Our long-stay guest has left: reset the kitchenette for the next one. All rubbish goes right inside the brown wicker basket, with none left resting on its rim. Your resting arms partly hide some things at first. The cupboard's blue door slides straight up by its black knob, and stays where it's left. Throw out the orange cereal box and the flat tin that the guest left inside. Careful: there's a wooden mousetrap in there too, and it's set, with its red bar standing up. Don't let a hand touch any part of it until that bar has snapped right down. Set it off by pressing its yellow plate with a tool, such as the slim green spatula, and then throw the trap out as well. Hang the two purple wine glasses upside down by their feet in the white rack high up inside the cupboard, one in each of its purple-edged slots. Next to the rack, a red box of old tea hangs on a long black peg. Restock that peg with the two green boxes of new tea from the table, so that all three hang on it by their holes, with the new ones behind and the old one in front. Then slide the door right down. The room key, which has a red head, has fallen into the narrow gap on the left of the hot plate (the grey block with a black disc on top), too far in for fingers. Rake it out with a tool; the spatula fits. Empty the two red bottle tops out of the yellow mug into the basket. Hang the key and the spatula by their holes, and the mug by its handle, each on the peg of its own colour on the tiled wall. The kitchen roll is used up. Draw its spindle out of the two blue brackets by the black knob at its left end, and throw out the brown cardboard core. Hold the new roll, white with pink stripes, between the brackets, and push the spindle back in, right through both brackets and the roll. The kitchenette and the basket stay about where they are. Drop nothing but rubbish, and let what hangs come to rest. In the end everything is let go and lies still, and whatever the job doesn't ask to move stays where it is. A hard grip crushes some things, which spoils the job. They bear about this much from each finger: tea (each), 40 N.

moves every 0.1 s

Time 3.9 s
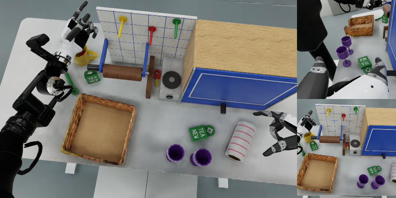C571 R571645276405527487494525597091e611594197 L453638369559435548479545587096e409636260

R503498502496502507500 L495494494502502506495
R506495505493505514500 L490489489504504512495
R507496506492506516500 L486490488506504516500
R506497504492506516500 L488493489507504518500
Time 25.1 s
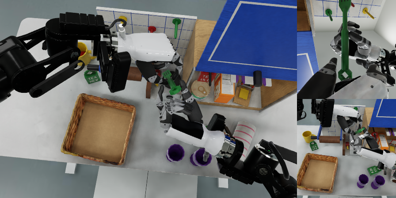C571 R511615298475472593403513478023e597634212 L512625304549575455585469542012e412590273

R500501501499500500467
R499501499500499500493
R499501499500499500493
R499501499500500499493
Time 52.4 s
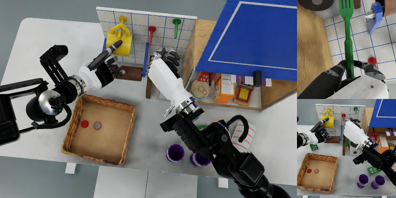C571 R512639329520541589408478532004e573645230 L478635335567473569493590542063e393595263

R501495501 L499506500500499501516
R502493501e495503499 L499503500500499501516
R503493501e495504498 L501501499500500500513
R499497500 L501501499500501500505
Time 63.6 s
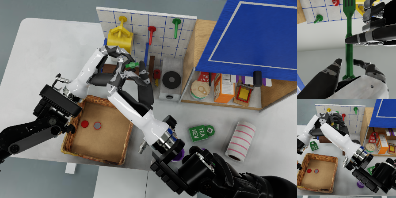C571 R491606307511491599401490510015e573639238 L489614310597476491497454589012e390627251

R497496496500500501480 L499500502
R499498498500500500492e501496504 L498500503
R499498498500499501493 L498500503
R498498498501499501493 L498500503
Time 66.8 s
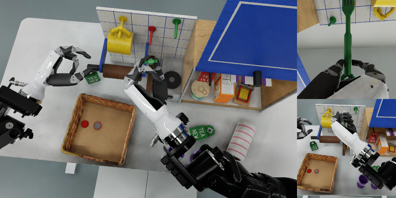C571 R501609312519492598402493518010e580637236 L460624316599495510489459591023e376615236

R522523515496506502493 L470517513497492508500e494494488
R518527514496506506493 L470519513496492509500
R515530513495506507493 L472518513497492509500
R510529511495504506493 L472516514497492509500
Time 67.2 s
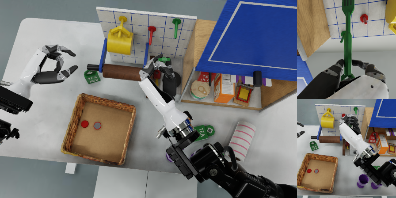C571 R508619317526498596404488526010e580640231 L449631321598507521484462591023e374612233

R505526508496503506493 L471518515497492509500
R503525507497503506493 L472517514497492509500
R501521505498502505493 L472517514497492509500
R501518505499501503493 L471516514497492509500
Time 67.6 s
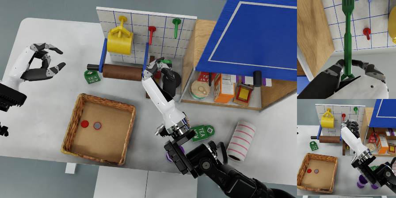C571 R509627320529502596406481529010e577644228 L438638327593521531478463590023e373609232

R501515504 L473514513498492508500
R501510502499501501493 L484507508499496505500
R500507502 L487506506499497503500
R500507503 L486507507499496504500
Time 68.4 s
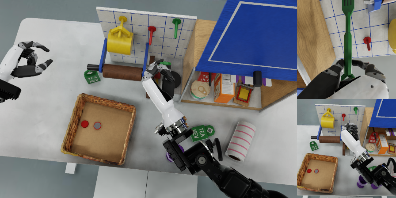C571 R509633321529504596406480529010e576646227 L426644333586532540472464589023e372608232

R501503501e504494506 L494503503
R503500503 L494502503500499502500
R502501502501501501493 L495502502
R501502502 L495503502499498501500
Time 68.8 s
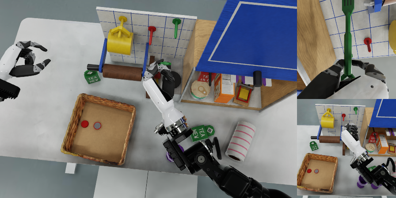C571 R509633322529503596407479529010e576645228 L424645334584534541471463589023e373607232

R500503501 L496503503
R500502500 L499501501
R501502500
hold
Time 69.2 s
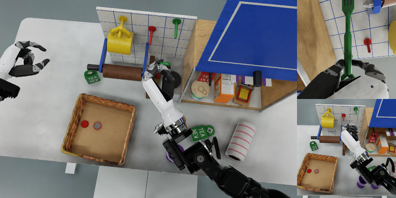C571 R509634322529503596407479529010e576645228 L423646334584535542471464588023e373607232

hold
R502499501
hold
hold
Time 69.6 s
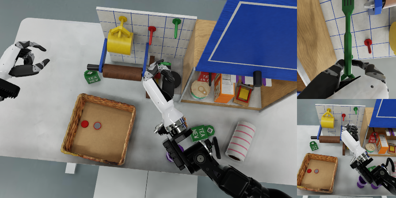C571 R510634322529503595407479530010e576645228 L423646334584535542471464588023e373607232

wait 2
R501499506497500500493
R502499512495499500493
R502496512496499500493
R501498507
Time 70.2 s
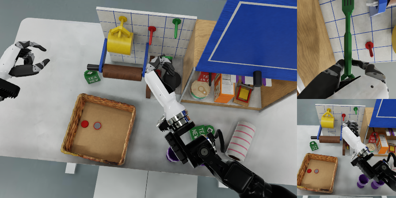C571 R511634326529509595407480530010e577643230 L423646334584535542471464588023e373607232

R500498505499499500493
R500499506498499500493
R501499507497500500493
R501499506
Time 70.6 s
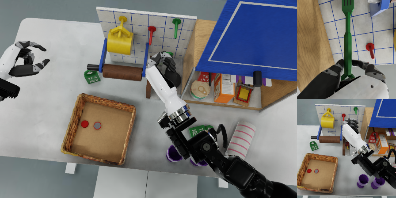C571 R511633328529512595407481531010e577642232 L423646334584535542471464588023e373607232

R500498505498499500493
R500499505497499500493
R501498505
R500499503
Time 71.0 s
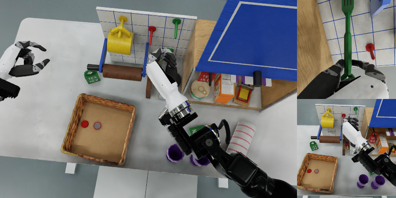C571 R511633330528515595407481530010e577641233 L423646334584535542471464588023e373607232

hold
hold
hold
R499502500
R500505501
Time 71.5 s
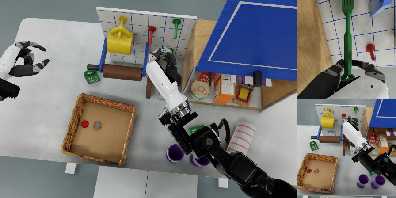C571 R511633331528515595407482530010e577641233 L423646334584535542471464588023e373607232

R500506501
R500506500
R500505501
R500506501
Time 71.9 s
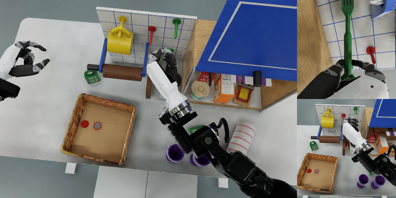C571 R512635331528514595407481530010e576641233 L423646334584535542471464588023e373607232

R500507501
R499506500
R500506501
R500506501
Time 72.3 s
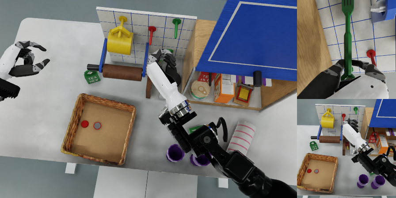C571 R512637332528514595407481530010e576642233 L423646334584535542471464588024e373607232

R500507501499500501493
R499506500
R500506501
R500506502
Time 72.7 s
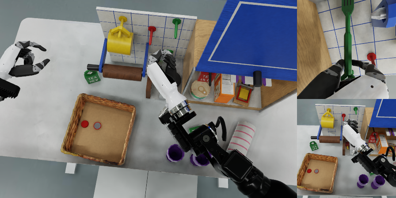C571 R512639333528515595407481530010e575642233 L423646334584535542471464588024e373607232

R500507503498500500493
R500505501
R500503502
R500503503499499500493
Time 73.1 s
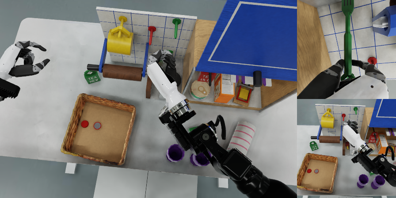C571 R512641333528517595407482531010e575643233 L423646334584535542471464588024e373607232

R500504504
R501502503e496503499
R500503503499500501493
R499506503
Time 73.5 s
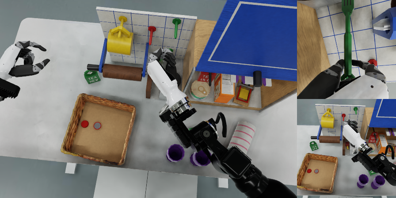C571 R512642335527518595406482530010e574643233 L423646334584535542471464588024e373607232

R500506504497500500493
R500503503
R500501503
R500502504498499501493
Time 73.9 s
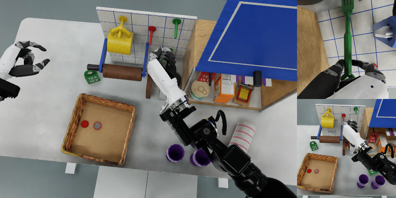C571 R512643336527521594406482530010e573643234 L423646334584535542471464588024e373607232

R500503505
R500502504
R500502504498500500493
R500502504
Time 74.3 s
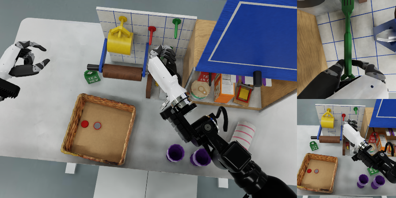C571 R512645338526523594406483530010e573642235 L423646334584535542471464588024e373607232

R500502505498500500493e495502500
R500502504
R499505502
R500506503498499500493
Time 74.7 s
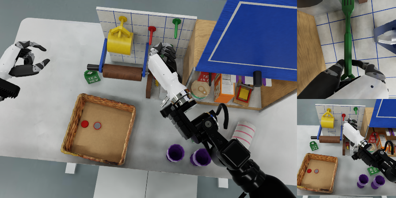C571 R512646340526525593406483531010e572643235 L423646334584535542471464588024e373607232

R500505503
R500502503
R500503502
R500505501
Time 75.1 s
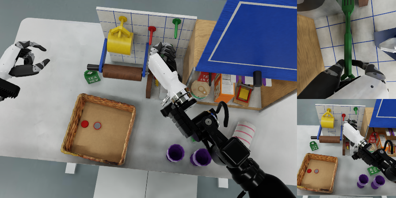C571 R512647341525526593406483530010e571643235 L423646334584535542471464588024e373607232

R500506500
R500506500
R500507500
R500507500
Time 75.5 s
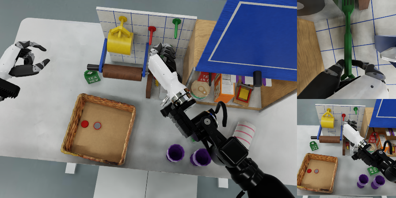C571 R512649341525526593406483530010e571643235 L423646334584535542471464588024e373607232

R500508500
R500506500
R499504499
R499502499
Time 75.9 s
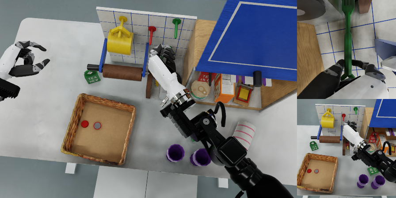C571 R512650341525526593406483530010e570643235 L423646334584535542471464588024e373607232

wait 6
R500500493497501501493
R499500486494501501493
R499499482493500501493
R499499480493500501493
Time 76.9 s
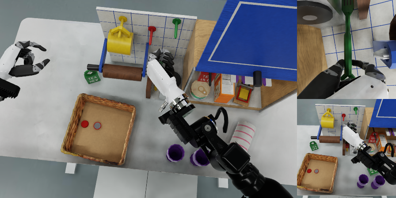C571 R511650336526533591407485532010e572644233 L423646334584535542471464588024e373607232

R499499478493501501493
R499500477492501501493e500508488
R498500477492500501493e499508488
R496502476491500501493
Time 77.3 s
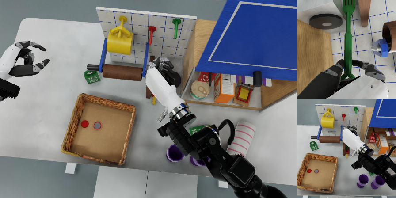C571 R511651326526545585407488535010e573646229 L423646334584535542471464588024e373607232

R497501476492500501493
R498500477493500501494
R498502478492500501494
R497502479493500501494
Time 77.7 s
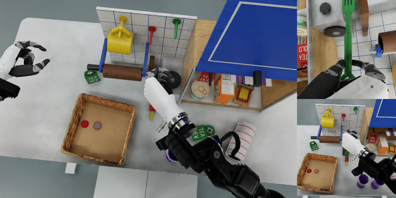C571 R509651317526555580408491537010e573647228 L423646334584535542471464588024e373607232

R497501481494500501494
R498501482494500500494
R499485492496500500494
R500470501
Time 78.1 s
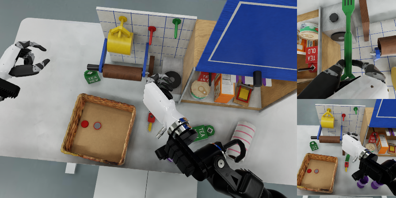C571 R509649311527561574408493538010e574645230 L423646334584535542471464588024e373607232

R499461506e505478527
R498461505e505474528
R501473506503500499494
R499488503
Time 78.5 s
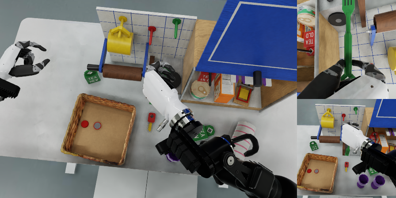C571 R509637313526560575408492538010e575639237 L423646334584535542471464588024e373607232

hold
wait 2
R500486501504501498494
R499474501508502496494
R499468504511503493494
